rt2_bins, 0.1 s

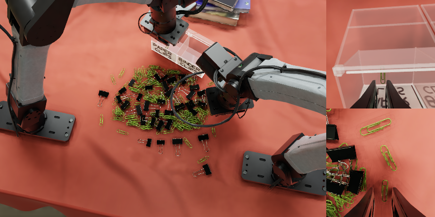R 136 -142 14, 13 6 -99, 39 -92 0, 24. L 279 34 44, 11 -3 -99, -39 -92 -2, 14. Camera -215 -61 852, 35 7 -93, 21 -98 0

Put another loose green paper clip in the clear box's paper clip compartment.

0 128 128 128 128 128 128 206 125 129 142 128 128 129 218
